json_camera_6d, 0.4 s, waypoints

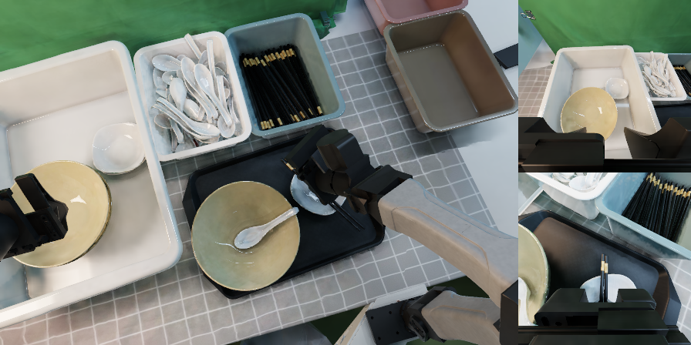R 128 34 752, -39 -9 92, 68 -70 22, 14. L -347 70 523, -18 -45 87, 96 -26 6, 74. Camera 766, -1 -30 -95
{"right": {"position": [0.128, 0.034, 0.752], "rotation": [-0.621, -0.711, -0.329, 0.681, -0.698, 0.221], "gripper": 0.014}, "left": {"position": [-0.347, 0.070, 0.523], "rotation": [-0.195, -0.854, -0.482, 0.964, -0.257, 0.064], "gripper": 0.074}}

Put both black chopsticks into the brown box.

{"right": {"position": [0.127, 0.030, 0.750], "rotation": [-0.613, -0.718, -0.331, 0.692, -0.690, 0.213], "gripper": 0.000}, "left": {"position": [-0.347, 0.070, 0.523], "rotation": [-0.195, -0.854, -0.482, 0.964, -0.257, 0.064], "gripper": 0.074}}
